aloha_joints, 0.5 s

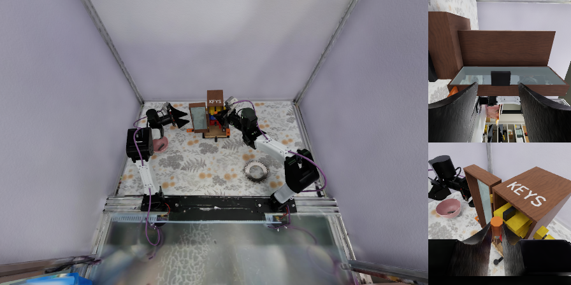R joints 31 92 63 29 -20 0, 399 7 278, 62 79 0, 79 -62 0, 17. L joints 6 124 67 57 70 -92, 466 188 172, 45 -89 0, 0 0 100, 65. Camera -173 -1 957, 51 2 -86, 1 -100 -2
[0.113, 2.157, 1.175, 1.002, 1.219, -1.607, 0.73, 0.548, 1.611, 1.099, 0.503, -0.354, 0.006, 0.19]

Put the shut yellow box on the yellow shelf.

[0.113, 2.157, 1.175, 1.002, 1.219, -1.607, 0.74, 0.522, 1.661, 1.149, 0.503, -0.397, 0.005, 0.00]
